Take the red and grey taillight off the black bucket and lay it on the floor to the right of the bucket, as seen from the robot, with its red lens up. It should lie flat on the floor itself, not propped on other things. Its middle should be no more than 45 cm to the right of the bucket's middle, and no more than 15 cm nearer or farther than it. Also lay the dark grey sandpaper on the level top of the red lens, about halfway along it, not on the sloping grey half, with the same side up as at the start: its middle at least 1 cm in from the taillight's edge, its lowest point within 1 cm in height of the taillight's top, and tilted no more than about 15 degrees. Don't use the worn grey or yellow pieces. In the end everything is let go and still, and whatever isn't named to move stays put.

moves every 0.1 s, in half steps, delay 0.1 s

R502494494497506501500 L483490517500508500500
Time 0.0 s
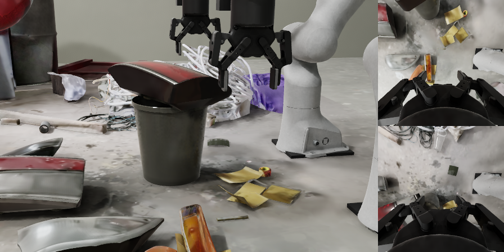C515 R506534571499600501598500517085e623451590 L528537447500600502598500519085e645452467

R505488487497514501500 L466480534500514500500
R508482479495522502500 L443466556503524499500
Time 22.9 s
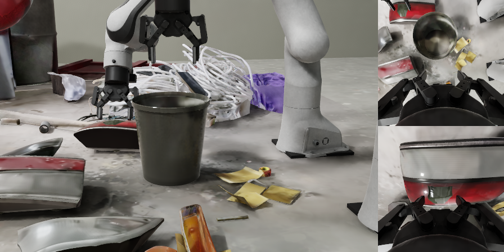C515 R443585580496591460600500490085e541459589 L493531496502600508599499490085e606443462

R502450501
R502444501
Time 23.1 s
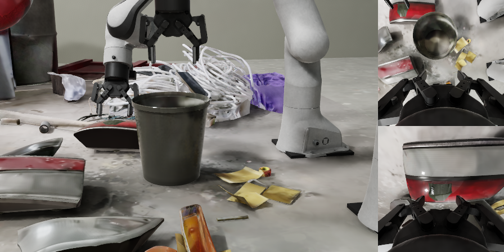C515 R443581580496591460600500490085e543457589 L493531496502600508599499490085e606443462

R502436501
R501432503
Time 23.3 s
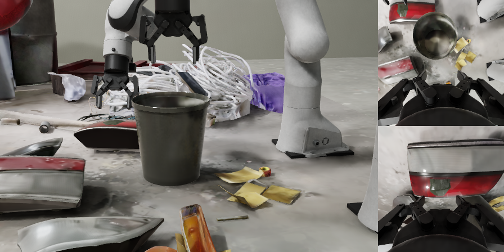C515 R443575580496591460600500490085e546455588 L493531496502600508599499490085e606443462

R501440503
R501452503
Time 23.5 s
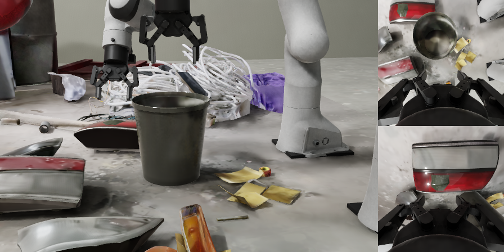C515 R443568580496591460600500490085e549453588 L493531496502600508599499490085e606443462

R502468501
R502472501
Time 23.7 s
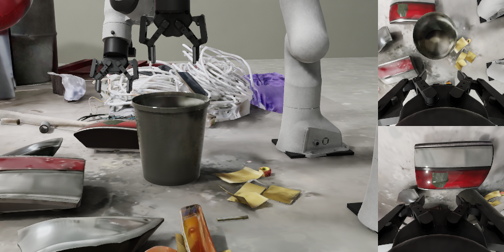C515 R444563580496591460600500490085e551452588 L493531496502600508599499490085e606443462

R501484503
R499494502
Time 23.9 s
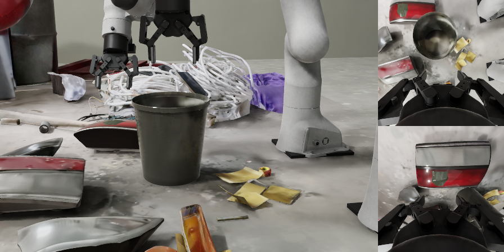C515 R444560580496591460600500490085e553452588 L493531496502600508599499490085e606443462

hold
hold
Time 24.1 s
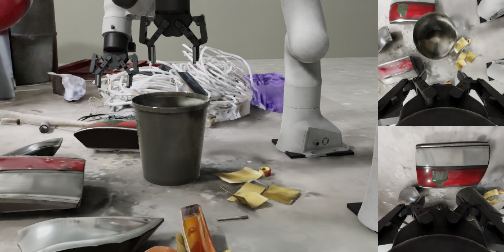C515 R444560580496591460600500490085e553452588 L493531496502600508599499490085e606443462

hold
hold
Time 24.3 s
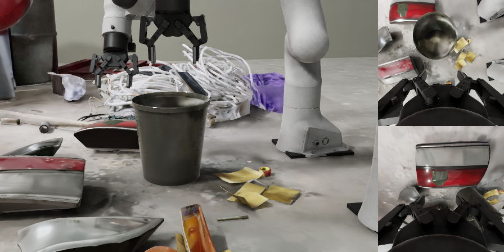C515 R444560580496591460600500490085e553452588 L493531496502600508599499490085e606443462

hold
hold
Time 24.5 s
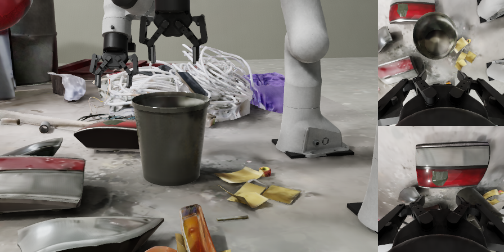C515 R444560580497591460600499490085e553452588 L493531496502600508599499490085e606443462

hold
hold
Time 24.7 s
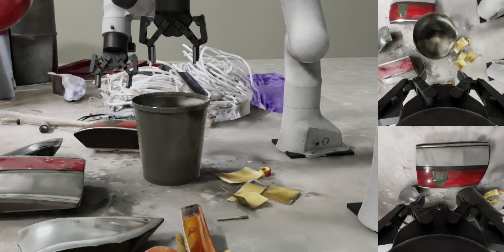C515 R444560580497592460600499490085e553452588 L493531496502600508599499490085e606443462

hold
hold
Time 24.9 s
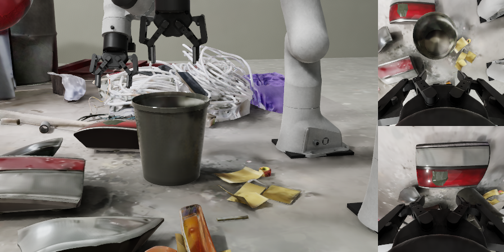C515 R444560580497592460600499490085e553452588 L493531496502600508599499490085e606443462

hold
hold
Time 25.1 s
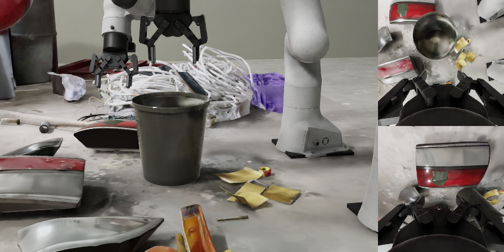C515 R444560580497592460600499490085e553452588 L493531496502600508599499490085e606443462

done
